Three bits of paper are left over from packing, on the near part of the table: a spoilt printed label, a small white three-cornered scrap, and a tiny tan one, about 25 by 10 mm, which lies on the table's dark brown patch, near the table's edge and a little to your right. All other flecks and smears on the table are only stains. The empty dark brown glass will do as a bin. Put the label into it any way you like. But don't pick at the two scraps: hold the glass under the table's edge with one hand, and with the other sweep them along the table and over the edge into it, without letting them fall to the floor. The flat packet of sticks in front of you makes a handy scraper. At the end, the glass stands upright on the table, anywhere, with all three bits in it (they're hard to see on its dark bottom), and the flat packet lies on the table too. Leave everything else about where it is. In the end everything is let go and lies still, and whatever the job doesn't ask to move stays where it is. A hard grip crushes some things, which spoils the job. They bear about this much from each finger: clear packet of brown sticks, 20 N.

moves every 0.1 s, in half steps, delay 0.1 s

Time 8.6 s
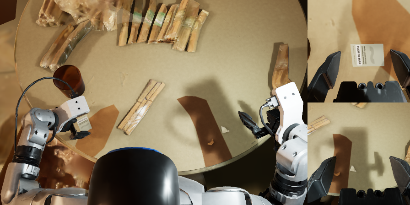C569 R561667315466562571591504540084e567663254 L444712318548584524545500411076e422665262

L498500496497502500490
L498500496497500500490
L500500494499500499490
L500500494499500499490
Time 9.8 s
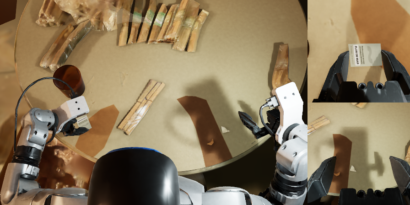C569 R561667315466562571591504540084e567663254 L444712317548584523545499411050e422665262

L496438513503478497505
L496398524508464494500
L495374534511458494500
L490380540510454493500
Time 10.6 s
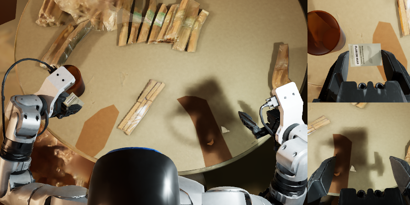C569 R561667315466562571591504540084e567663254 L442685327540581543576497435050e420658268

L469500556500470506500
L470498557503472506500
L473494560504472504500
L476496546504478504500
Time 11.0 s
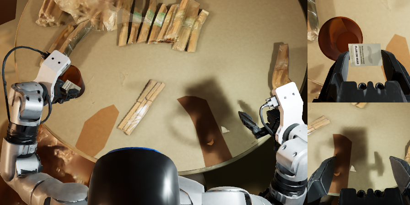C569 R561667315466562571591504540084e567663254 L438686337532582548586496450050e423658276

L478494540503482506500
L481492537504484504500
L485492533504486504500
L487490529506488505500
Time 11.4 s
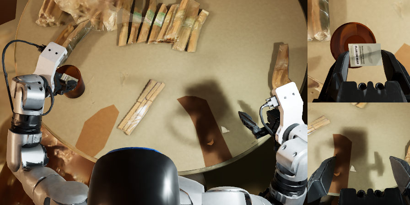C569 R561667315466562571591504540084e567663254 L435687342527582550591495459050e426657280

L488488527506490505500
L489486529506492505500
L489486529506492505500
L491486527506494505500
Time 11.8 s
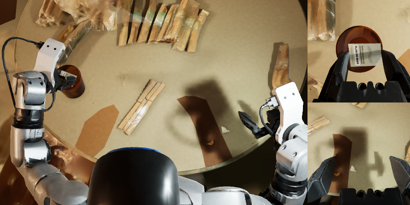C569 R561667315466562571591504540084e567663254 L434687345523583551594495465050e427657283

L494488521507496504500
L496486516507498504500
L498484514507500504500
L496484513507500504500
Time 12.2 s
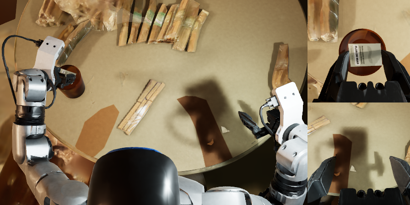C569 R561667315466562571591504540084e567663254 L433687346522583551594495467050e428656284

L497484511507500504500
L499482513509500505500
L499484510507500504500
L499490507
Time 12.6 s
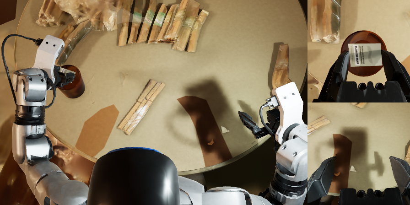C569 R561667315466562571591504540084e567663254 L433686347521582553594497467050e428656284

L500496503
hold
hold
hold
